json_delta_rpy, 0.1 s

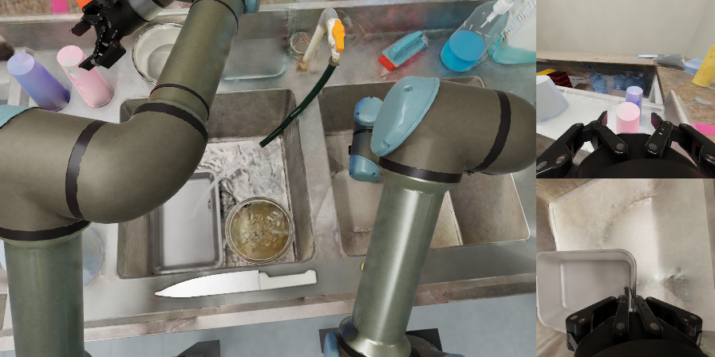R 566 -346 66, -4 -27 -96, 16 95 -28, 5. L 720 385 466, -23 85 -48, 97 26 0, 88. Camera 163 59 1175, 31 -7 -95, -10 -99 4

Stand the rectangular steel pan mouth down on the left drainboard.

{"right": {"position": {"x": 0.3, "y": 8.6, "z": 33.2}, "rotation": {"roll": -1.2, "pitch": -1.7, "yaw": 1.1}, "grip": 0.00}}
